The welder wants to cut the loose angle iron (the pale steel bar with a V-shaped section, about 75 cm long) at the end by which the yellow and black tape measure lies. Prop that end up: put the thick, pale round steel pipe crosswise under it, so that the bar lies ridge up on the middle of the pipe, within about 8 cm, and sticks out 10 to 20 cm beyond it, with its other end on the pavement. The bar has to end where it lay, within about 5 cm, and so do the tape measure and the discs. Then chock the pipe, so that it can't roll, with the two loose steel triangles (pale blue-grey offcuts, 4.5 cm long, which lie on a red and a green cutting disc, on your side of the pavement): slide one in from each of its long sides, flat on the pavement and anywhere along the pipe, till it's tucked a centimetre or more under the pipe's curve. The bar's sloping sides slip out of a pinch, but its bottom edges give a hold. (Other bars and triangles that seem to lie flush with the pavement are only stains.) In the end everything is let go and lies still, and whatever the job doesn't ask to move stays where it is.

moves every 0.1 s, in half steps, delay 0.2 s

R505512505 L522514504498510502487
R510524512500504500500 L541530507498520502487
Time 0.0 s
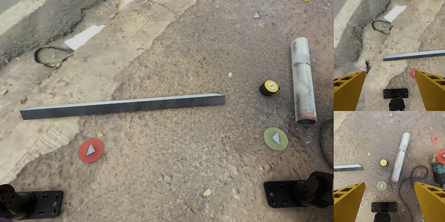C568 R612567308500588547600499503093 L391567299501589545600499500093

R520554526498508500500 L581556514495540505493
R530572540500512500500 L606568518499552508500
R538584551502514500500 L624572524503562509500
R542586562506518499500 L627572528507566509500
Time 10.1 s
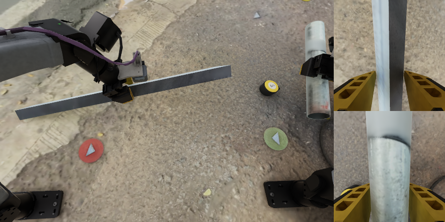C568 R632623332510591540597500475055 L475624315542591502513496401051

R382496421498474500490 L503500505
R376484418502474500490 L503500505
R384482419502476498490 L503500505
R391490416501478496490
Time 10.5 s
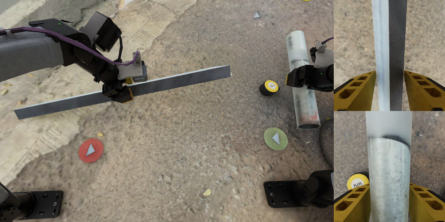C568 R617627324505592538599500486055 L475624315541591503514497401051

R396500411497482495490
R399508405493484495490
R402518408491490492490
R407524415492496488490
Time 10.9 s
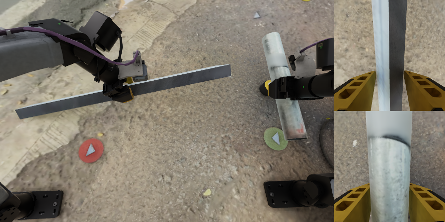C568 R599623316499590543600500501055 L475623316542591503514497401051

R413534426493506484490
R422540438495514483490
R427542453497520481490
R429546465500522478490
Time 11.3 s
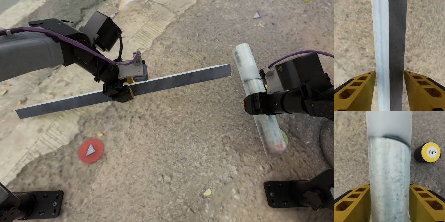C568 R574625303493590542599500515055 L475623316542591503514497401051

R423532487506522479490
R412510507515520484490
R403494522520520487490
R403494524521518485490
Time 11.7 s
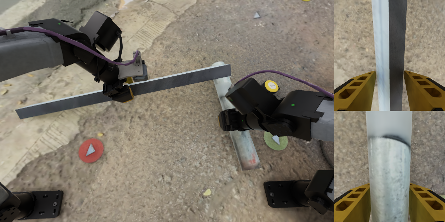C568 R556634295499593536599495515055 L475623316542591503514497401051

R414502517517518483490
R429510512516516478490
R462516506513514474490 L504512490500502502490
R489520506511512471490 L505520483499506506490
